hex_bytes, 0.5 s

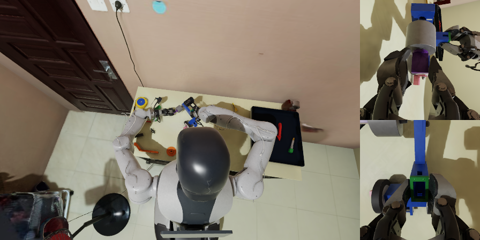R 84 1129 472, -36 85 40, 76 2 64, 24. L -58 1157 492, 96 18 21, 23 -95 -20, 24. Camera 1227, -1 94 34, 100 1 0

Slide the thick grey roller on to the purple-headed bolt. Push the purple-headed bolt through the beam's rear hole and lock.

800805800800800800FFF824802848800800800FFF
